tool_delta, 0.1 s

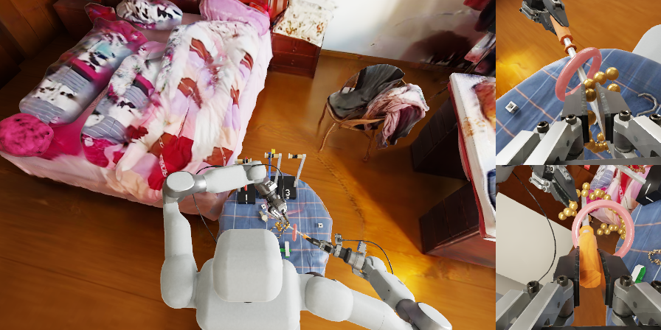R 264 1212 355, -91 6 42, 25 87 43, 18. L 168 1184 424, 50 67 -55, -78 6 -63, 9. Camera 1442, -1 84 54, 100 1 0

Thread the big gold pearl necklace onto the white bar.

R500500500500500500482 L496500502500509500491
